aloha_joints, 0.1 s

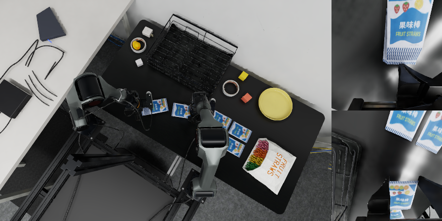R joints 31 123 -69 -1 43 102, 309 -126 50, -3 -2 -100, -95 -32 3, 72. L joints -39 112 -32 -1 9 11, 191 139 18, 5 -6 -100, -79 -61 0, 0. Camera 54 -104 1081, 18 11 -98, 48 -88 0
[-0.684, 1.948, -0.559, -0.019, 0.155, 0.185, 0.00, 0.536, 2.141, -1.196, -0.022, 0.759, 1.778, 0.72]

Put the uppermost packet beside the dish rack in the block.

[-0.683, 1.960, -0.567, -0.015, 0.150, 0.184, 0.00, 0.429, 2.112, -1.119, -0.010, 0.695, 1.784, 0.66]
